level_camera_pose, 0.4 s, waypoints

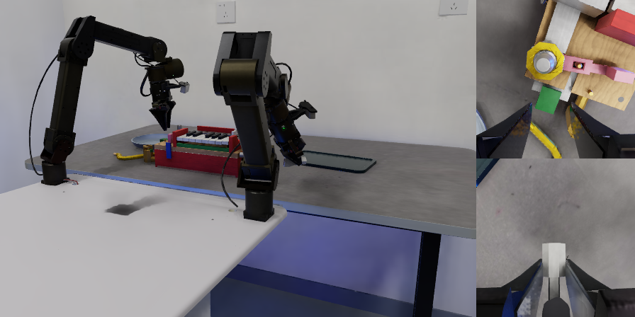R 149 291 1074, 40 85 35, 21 29 -93, 20. L -241 253 1380, 11 99 1, -9 2 -100, 35. Camera 371, 0 26 97, 100 1 0
R537573519540585535521529407020 L440563595511599501491502400035

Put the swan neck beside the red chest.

R526569522536578551524545414009 L436564595516599503537497407034
